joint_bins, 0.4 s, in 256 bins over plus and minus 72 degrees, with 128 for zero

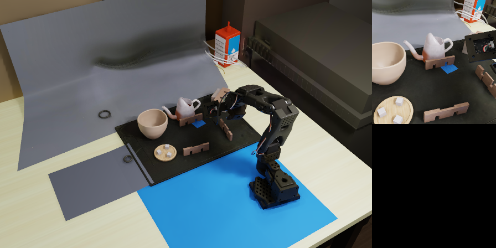R joints -6 -14 36 38 -10, 238 21 68, 49 4 -87, -87 12 -49, 22. Camera -517 393 758, 71 -23 -66, -31 -95 0

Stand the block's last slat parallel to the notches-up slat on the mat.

129 131 143 87 137 66
